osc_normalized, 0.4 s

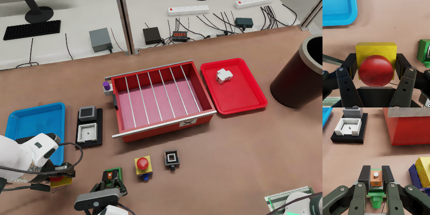R 283 168 76, 82 -3 -57, -3 -100 0, 21. L 307 328 122, 0 1 -100, -3 -100 -1, 63. Camera 143 -7 790, 47 -10 -88, -22 -98 -1

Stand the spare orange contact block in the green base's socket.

[0.007, 0.002, -0.041, 0.000, 0.000, 0.000, 0.99, 0.000, 0.000, 0.000, 0.000, 0.000, 0.000, 0.45]
